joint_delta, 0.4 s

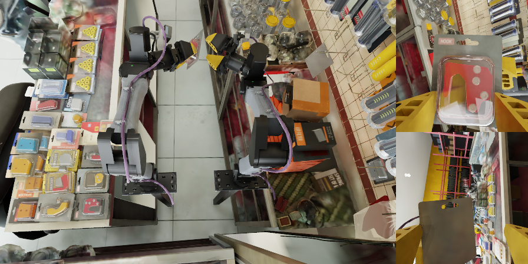R joints -3 86 52 31 -57 81, 407 -62 300, 59 81 -3, 7 -9 -99, 93. L joints -5 84 73 -21 55 -40, 373 11 314, 41 -86 -31, -21 -42 88, 61. Camera -156 24 994, 35 -4 -94, -5 -100 3

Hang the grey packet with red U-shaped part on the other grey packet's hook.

R498475473551410558501 L501500500500502500489
